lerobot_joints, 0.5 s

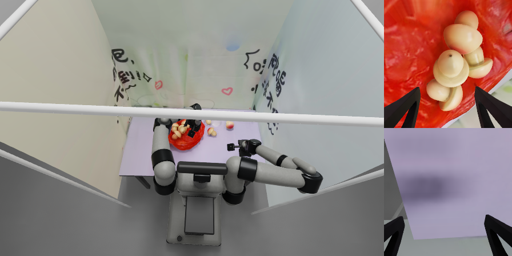R joints -64 96 -86 -140 -5 34 -52, 257 -275 154, 1 0 -100, 100 -1 1, 88. L joints -74 8 -86 -61 -38 -49 -79, 459 84 111, 10 49 -86, 18 84 50, 61. Camera -198 27 1230, 50 2 -86, 5 -100 0
{"right_j1.pos": -63.5, "right_j2.pos": 96.0, "right_j3.pos": -85.8, "right_j4.pos": -139.6, "right_j5.pos": -4.8, "right_j6.pos": 33.8, "right_j7.pos": -52.3, "right_grip.pos": 98, "left_j1.pos": -73.8, "left_j2.pos": 8.4, "left_j3.pos": -85.8, "left_j4.pos": -60.9, "left_j5.pos": -38.2, "left_j6.pos": -49.1, "left_j7.pos": -78.7, "left_grip.pos": 68}

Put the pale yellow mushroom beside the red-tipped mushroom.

{"right_j1.pos": -63.5, "right_j2.pos": 96.1, "right_j3.pos": -85.7, "right_j4.pos": -139.4, "right_j5.pos": -4.8, "right_j6.pos": 33.6, "right_j7.pos": -52.3, "right_grip.pos": 99, "left_j1.pos": -71.9, "left_j2.pos": 8.6, "left_j3.pos": -86.4, "left_j4.pos": -59.8, "left_j5.pos": -41.9, "left_j6.pos": -48.8, "left_j7.pos": -76.2, "left_grip.pos": 70}
